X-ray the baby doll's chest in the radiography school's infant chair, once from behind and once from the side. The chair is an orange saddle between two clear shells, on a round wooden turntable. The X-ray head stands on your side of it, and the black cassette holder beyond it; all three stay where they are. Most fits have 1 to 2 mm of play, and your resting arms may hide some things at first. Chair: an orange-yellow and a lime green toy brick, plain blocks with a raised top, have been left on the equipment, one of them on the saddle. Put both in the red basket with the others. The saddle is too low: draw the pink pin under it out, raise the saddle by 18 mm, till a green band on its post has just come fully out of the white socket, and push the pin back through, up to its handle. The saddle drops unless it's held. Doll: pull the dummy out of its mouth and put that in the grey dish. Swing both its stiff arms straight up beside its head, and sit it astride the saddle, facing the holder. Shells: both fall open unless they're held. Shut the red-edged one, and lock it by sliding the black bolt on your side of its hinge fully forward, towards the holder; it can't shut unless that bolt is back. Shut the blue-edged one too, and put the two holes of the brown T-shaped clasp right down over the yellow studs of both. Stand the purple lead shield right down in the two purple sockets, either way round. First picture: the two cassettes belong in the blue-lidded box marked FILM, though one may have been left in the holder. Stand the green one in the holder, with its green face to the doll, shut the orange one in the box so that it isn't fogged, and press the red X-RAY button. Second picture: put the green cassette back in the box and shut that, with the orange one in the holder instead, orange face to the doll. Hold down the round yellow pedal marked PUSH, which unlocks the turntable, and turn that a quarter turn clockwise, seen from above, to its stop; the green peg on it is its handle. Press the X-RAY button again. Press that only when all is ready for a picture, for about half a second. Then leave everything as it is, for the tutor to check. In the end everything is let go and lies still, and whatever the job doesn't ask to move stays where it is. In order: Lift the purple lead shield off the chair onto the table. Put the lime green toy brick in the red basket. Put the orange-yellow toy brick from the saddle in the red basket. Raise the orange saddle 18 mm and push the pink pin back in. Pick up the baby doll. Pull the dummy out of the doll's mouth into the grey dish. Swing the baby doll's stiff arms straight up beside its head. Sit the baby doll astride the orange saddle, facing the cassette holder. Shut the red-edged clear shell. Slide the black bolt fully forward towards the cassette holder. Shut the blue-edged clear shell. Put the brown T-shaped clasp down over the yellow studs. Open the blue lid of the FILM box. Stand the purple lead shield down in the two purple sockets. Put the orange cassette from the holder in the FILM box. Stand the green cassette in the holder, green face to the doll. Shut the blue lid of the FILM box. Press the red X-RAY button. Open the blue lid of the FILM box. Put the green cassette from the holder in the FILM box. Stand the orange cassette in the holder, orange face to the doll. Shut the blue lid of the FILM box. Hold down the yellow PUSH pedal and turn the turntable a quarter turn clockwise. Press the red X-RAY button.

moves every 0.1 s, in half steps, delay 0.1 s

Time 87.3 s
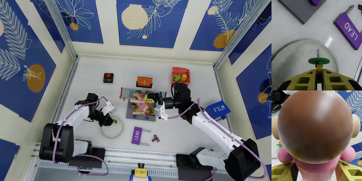C559 R510668331401517499486417554045 L469722328568573497546454424005

R531476515564512519490 L495552486497498510495
R531474513564512519490 L495546486497500510495
R533472511564510519490 L495542486497500510495
R531474508560510519490 L493536487497500508495
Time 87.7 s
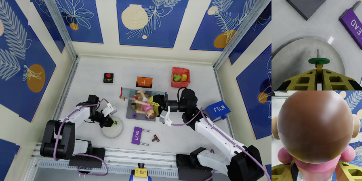C559 R514668331401509505493406533045 L469726328567574497547454424005

R527476508556510517490 L493532485497500508495
R521478508547510516490 L495530482495500508495
R517480513541510515490 L495526482495498508495
R517484515535510513490 L493526483495500508495
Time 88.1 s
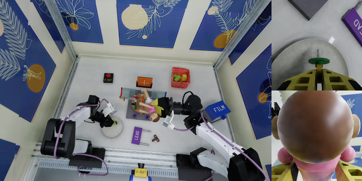C559 R519667330400499507501400507045 L469727329567574498547455424005

R517492517531510511490 L492526481495500508495
R516498519529510512490 L495520484495500508495
R512502521523510510490 L497514490497500506495
R508500523515512507490 L498506496
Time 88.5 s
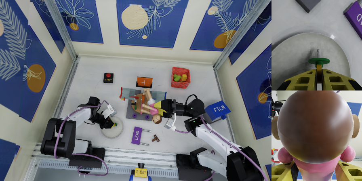C559 R521666328400493505507401491045 L469730327565576496548455425005

R504494524508512505490 L498504500
R502494526502512504490
R502498526498512502490
R502500528496514502490
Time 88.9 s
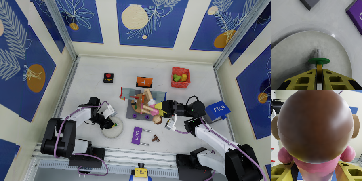C559 R522666328400491504509402485045 L468731327564576496549455425005

R502502528496512502490
R502500526496512502490
R502500520496510502490
R501496512498506502490
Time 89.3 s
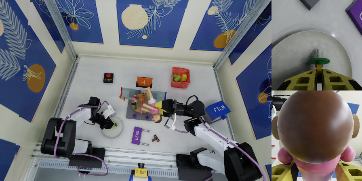C559 R522667330401491506508401485045 L468731327564576496549455425005

R500496506
hold
hold
hold
